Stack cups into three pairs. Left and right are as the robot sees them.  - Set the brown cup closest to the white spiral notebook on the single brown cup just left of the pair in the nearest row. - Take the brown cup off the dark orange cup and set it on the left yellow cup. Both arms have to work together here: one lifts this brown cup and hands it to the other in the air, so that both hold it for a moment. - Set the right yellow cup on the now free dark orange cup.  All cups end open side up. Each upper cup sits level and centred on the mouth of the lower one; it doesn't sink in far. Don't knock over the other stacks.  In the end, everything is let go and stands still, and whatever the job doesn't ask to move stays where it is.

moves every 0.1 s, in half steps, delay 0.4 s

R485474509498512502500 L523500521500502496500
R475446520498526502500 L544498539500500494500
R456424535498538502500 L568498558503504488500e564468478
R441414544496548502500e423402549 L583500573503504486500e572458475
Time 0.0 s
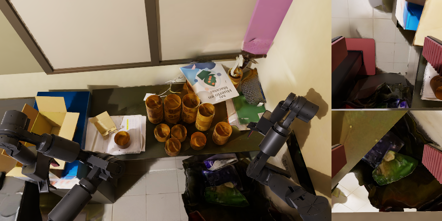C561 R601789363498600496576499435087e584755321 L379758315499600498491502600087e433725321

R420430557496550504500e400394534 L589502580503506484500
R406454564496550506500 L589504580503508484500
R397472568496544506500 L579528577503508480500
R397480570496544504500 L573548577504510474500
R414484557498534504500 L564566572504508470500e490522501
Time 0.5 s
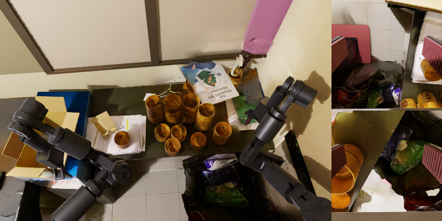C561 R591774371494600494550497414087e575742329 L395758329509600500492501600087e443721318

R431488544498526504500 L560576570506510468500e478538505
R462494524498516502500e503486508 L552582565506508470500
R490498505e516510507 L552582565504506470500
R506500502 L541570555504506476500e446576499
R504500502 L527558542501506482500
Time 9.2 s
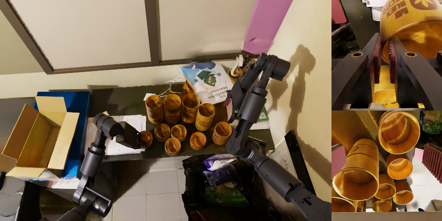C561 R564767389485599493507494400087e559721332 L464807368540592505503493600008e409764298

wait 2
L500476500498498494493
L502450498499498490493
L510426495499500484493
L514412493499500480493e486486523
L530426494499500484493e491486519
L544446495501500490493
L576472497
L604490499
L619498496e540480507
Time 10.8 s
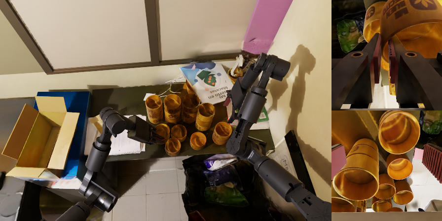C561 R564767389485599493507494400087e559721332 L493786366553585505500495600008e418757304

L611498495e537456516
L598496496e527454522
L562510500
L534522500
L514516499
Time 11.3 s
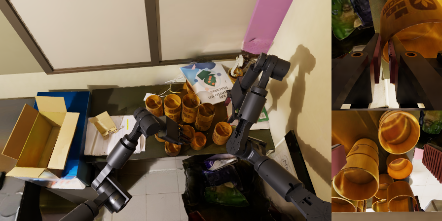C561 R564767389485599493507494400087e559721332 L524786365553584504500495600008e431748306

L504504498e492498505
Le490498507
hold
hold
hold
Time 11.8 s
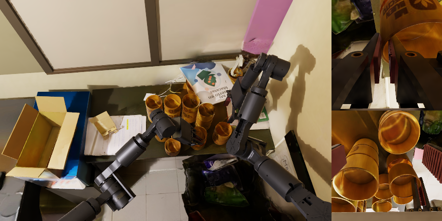C561 R564767389485599493507494400087e559721332 L534789364553585504501495600008e434743308

hold
R498530502500500500460 L496506504
R496562506498498498460 L494512508
R494582506496498498460 L496516506
R494590506498500500471e517552487 L498516502e475500512
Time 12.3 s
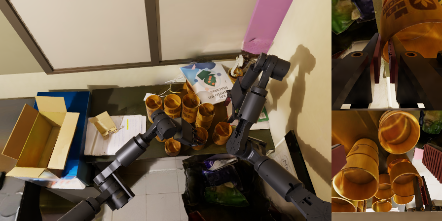C561 R564767389485599493507494400087e560722331 L534789364553585504501494600008e433743309

R494572502498500500490e521550489 L500516500e471500514
R498556498 L496518502
R498546498 L498510500
R498544496 L498504500
R498526496 Le483496511
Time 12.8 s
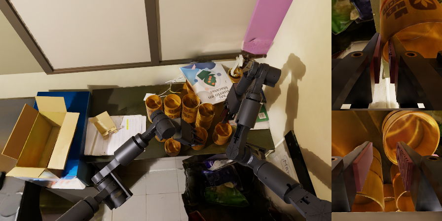C561 R562786391487599491507492401028e561730329 L534792365554584504501495600008e431743310

R500508498e510512499 Le485496511
Re510508501 L498502502
hold
hold
hold
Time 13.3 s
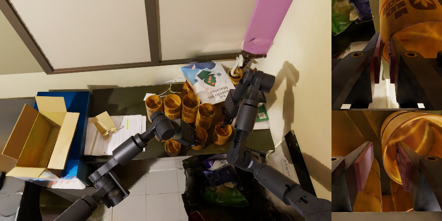C561 R561793391487599491507492401028e562735327 L534793365554584504501495600008e428743311

R500500500500500500472 L500500500502500500521
R500500500500500500472 L500500500502500500521
R500500500500500500484 L498502500500500500518
R500500500500500500494
R500500500500500500494
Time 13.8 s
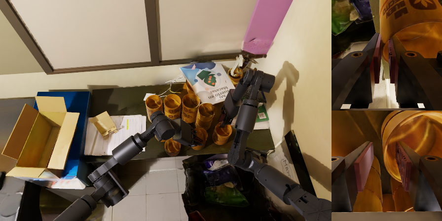C561 R562793391487599491507492401016e563736327 L534793365554584505501494600009e428743311

R500500500500500500494
hold
R500472500 L492470497
R500446500 L482440497
R498422500 L470414494
R494408500 L461402489
R472428492 L451394487
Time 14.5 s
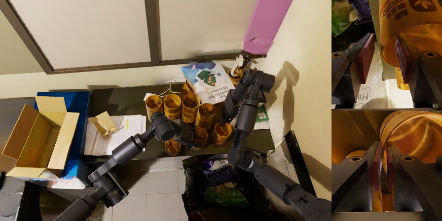C561 R562792390487599490507491401006e562734328 L532792365553585505501494600027e427742312

R453452485 L445388484
R420478473 L453402487
R394494463502498500494e450506461 L465420490
R380498466e453506459 L482458495
R378500472502498502494 L496488500
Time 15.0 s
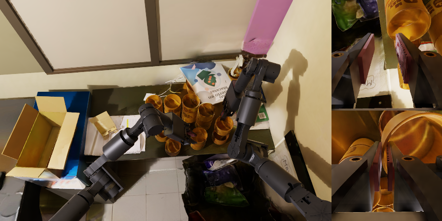C561 R557774389487599491507492401006e559727329 L521767361553585505501494600027e424738317

R395500481
R415500487
R452498493e494498494
R486498497e506508500
hold
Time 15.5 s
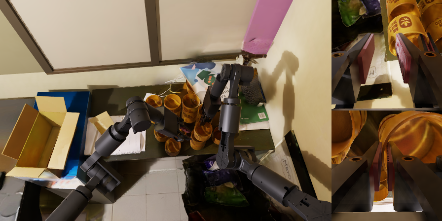C561 R529774381487599492506493400006e549725322 L517756360554584505501493600027e422734320

hold
hold
hold
L516526505
L534552508
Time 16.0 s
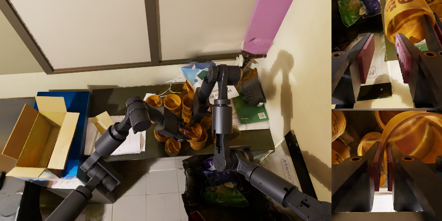C561 R522773381486599493507494400006e546724320 L517756360554584505501493600027e422734320

L532558506
L526552502
L518546503
L514542503
L508524501
L502508498
hold
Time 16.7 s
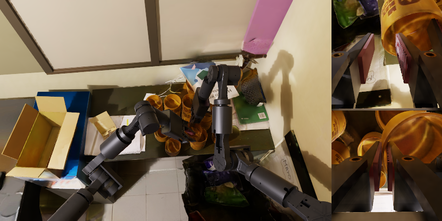C561 R522773381486599493507494400006e546724320 L523769362554584505500494600027e424737317

hold
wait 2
L500500500500502500473
L500500500500502500473
L500500500500500500484
L500500500500498500493
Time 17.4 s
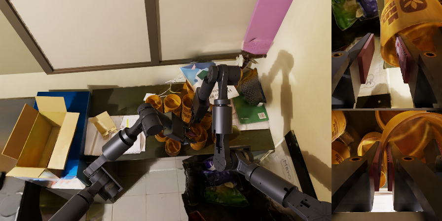C561 R522773381486599493507494400006e546724320 L524772362553584505500494600027e424739316

L500500500500498500493
L500500502500498500493
hold
hold
hold
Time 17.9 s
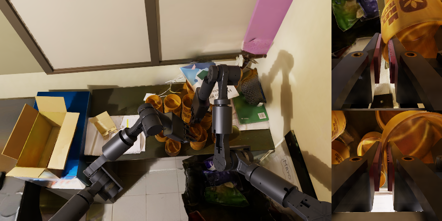C561 R522773381486599492508494401006e546724320 L524772362553584505502493600008e424739316

hold
R500500500502500500523
R500500500502500500523
R500500498500498500519
hold
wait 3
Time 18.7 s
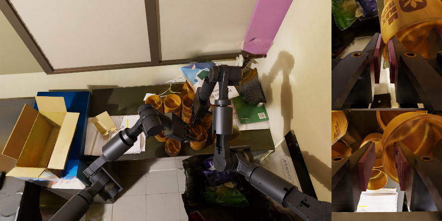C561 R523773381486599493506494400027e546724320 L524772362553584505500493600008e424739316

R502480502
R502458502
R502450504 L468500500
R504450506e516476525 L436502502
R502470504e521494519 L408514526498492500493
R502490502 L393524549498482500493
L394532561498478500493
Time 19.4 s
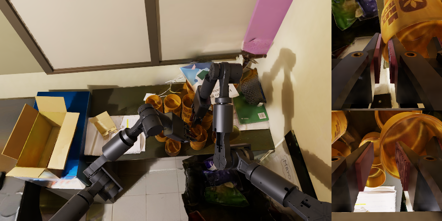C561 R523767381486599493507494400027e547721322 L523772361553584505502493600008e421741316

L402534564498478500493
L423538547498484500493
Re515510509 L444540528500490500493e483532477
Re517510511 L465546512e498534472
R504502502 L484552501
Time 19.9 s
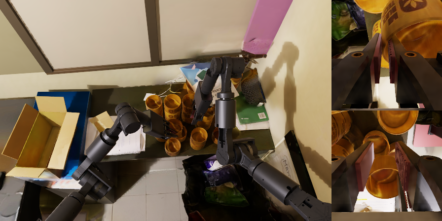C561 R523762381486599493507494400027e549719325 L500777371552585510490495599008e409747315

L494534498
L498510498
hold
hold
hold
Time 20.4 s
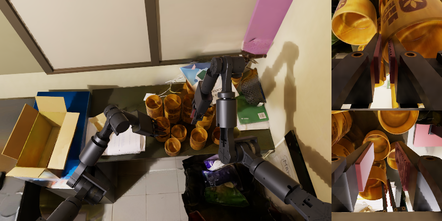C561 R523762381486599493507494400027e551720326 L488788378552584514483495598008e403754310

hold
L502506500
L502514500498500500493
L502516500
L500516500
L500516500
L500516500
L500508500
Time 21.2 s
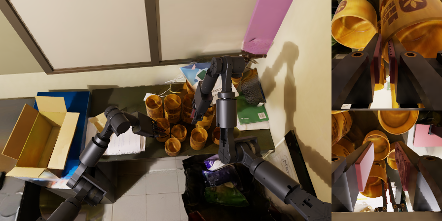C561 R523762381486599493507494400027e551720326 L489790378552584513483495598008e403755309

hold
hold
hold
L500504500
L500508500
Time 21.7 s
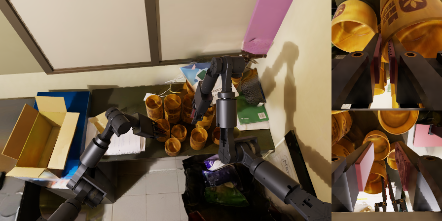C561 R523762381486599493507494400027e551720326 L489793378552584513483495598008e403756308

L500506500
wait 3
L498502500500500500521
L498502498500500500521
L498504498498500500518
hold
hold
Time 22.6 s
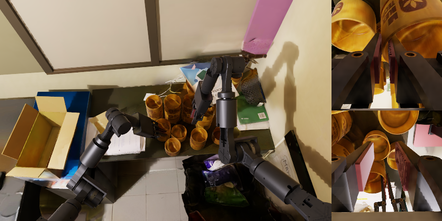C561 R523762381486599493507494400027e551720326 L489793378553584514483495598009e403756308

hold
hold
R486510495506484492500 L494478498
R473520488513470487500 L488458495
R467524486515464483500 L484440493
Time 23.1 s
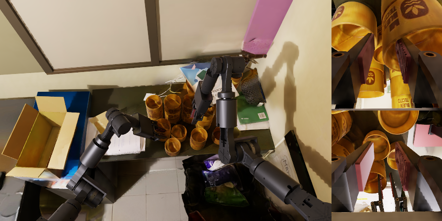C561 R523762381486599493507494400027e551721325 L489794378552584513483495598027e403756308

R469526486515462481500 L483432491
R473528488515462483500e507530486 L485438487
R477532488515462483500e515536491 L487448483e520494505
R481544491511476489500 L495470490e522500497
R482552493504490494500 L502492498
R488556493 L502500500
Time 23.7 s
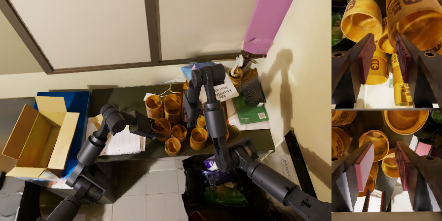C561 R516768378501600504538503408027e548725320 L486781374552585512484496599027e403753311

R494558496e524534498
R498534498e522522505
R502510500
hold
hold
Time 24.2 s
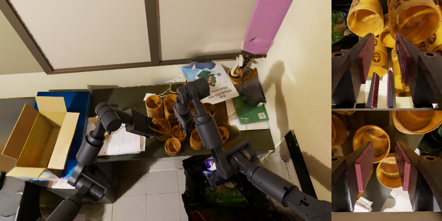C561 R512781377506599510549506413027e550732318 L484777374552584513483496598027e405753312

hold
R498524500
R498548498
R500562496
R500570494502500500500e528538494
R500558496e530530500
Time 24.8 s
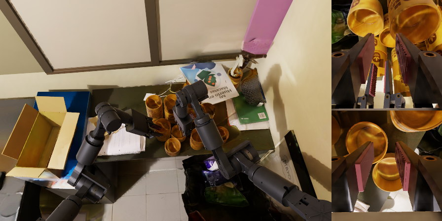C561 R512784377506599510550506413027e553736318 L484777374552584513483496598027e405753312

R502544500
R502538500
R502536500
R502536502e520508507
R502536502e521506511
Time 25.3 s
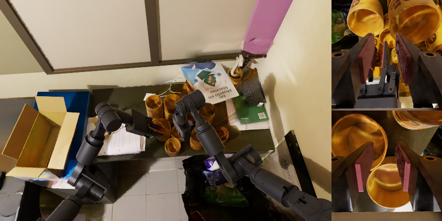C561 R512799376506599511550507413027e558743316 L484777374552584513483496598027e405753312

R502520502
R502506500
hold
hold
R500500500500500500473
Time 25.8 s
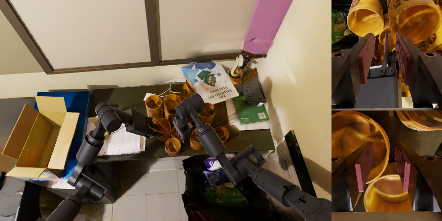C561 R512807377506599511550506413027e561745316 L484777374552584513483496598027e405753312

R500500500500500500473
R500500500500500500484
R500500500500500500495
R500500500500500500495
R500500500500500500495
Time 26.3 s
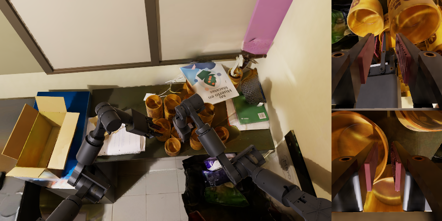C561 R512807377506599511550506413006e561745316 L484777374552584513483496598027e405753312

R504476504
R509452509
R506422506500506500495
R498400500500512500495
R494390498500512500495
R494386498500510500495e482434529
R506412492502516500495e494456524
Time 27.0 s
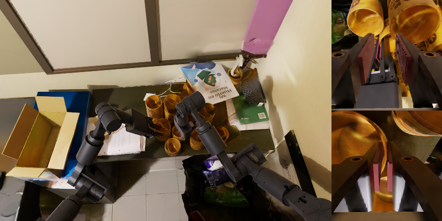C561 R514799377507599510549505413005e560742319 L484777374552584513483496598027e405753312

R519436487502522500495
R538466474500534500495
R548484467500546502495
R554496465500550502495
R560500464500550500495
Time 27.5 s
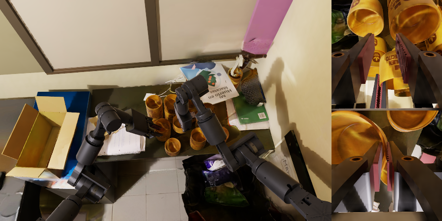C561 R514776376508599509537506407005e557731324 L484777374552584513483496598027e405753312

R560502472500548500495
R559502482500548500495
R563502494498550500495
R566504504498550500495
R567504518500550500495
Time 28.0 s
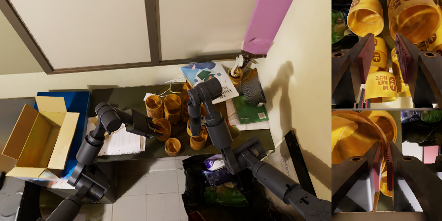C561 R530772367511599505489506401005e560737322 L484777374552584513483496598027e405753312

R568504528500550500495
R562510532500552500495
R554516530500552500495
R537538522498532500495
R521560515498516500495
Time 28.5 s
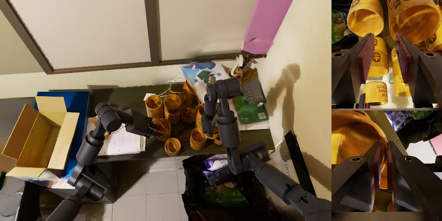C561 R544773368512599499449505414005e563740323 L484777374552584513483496598027e405753312

R507566508500510500495
R500564504500508500495
R498538500
R500512498
hold
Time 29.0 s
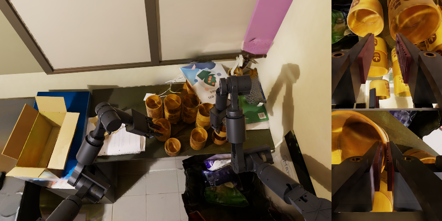C561 R555782375511599496424506435005e567743323 L484777374552584513483496598027e405753312

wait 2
R500506500
R502514502498500496495
R502516500
R500514500
R500514500
R500514500
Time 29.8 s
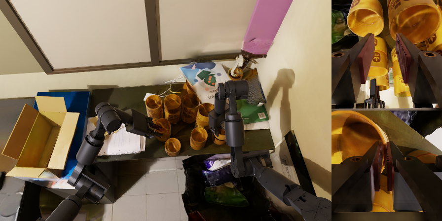C561 R555790375512599494422506438005e567747320 L484777374552584513483496598027e405753312

R500510500
hold
hold
hold
R500502500
